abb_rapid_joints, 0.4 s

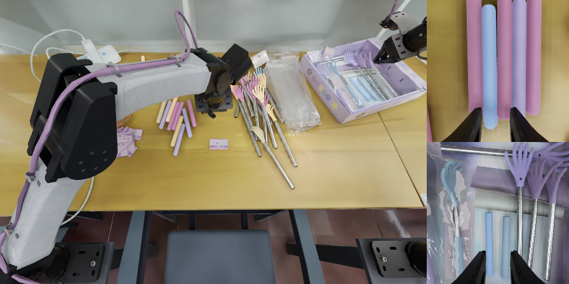R joints -8 130 116 -54 -5 -26, 526 -458 121, 38 4 -93, 31 -95 9, 19. L joints -44 143 118 -49 -18 -49, 423 56 29, 41 3 -91, 11 -99 2, 22. Camera 43 60 530, 45 -1 -89, -1 -100 1
T_ROB_R: MoveAbsJ [-8.1,129.5,115.5,-54.4,-5.2,-26.1], vmax, fine, tool0;
T_ROB_R: g_MoveTo 19.4;
T_ROB_L: MoveAbsJ [-44.4,142.7,117.9,-48.8,-18.1,-48.8], vmax, fine, tool0;
T_ROB_L: g_MoveTo 22.3;

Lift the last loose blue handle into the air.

T_ROB_R: MoveAbsJ [-8.2,130.0,115.9,-54.7,-5.8,-26.5], vmax, fine, tool0;
T_ROB_R: g_MoveTo 18.4;
T_ROB_L: MoveAbsJ [-44.2,144.6,118.7,-49.3,-17.8,-49.1], vmax, fine, tool0;
T_ROB_L: g_MoveTo 21.3;
